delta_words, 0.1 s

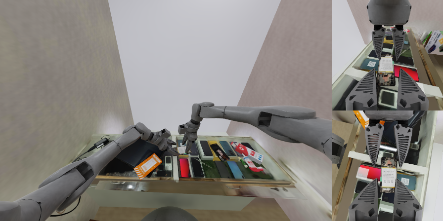R 145 612 495, -17 98 -3, -18 0 98, 62. L 77 617 485, 73 67 13, 17 0 -98, 83. Base. Camera 662, 0 50 87, 100 0 0

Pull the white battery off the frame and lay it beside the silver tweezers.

R left 1 down 1 away 3 tipaway 0 open 1 L left 2 down 2 away 3 tipaway 0 open 2 B500500500
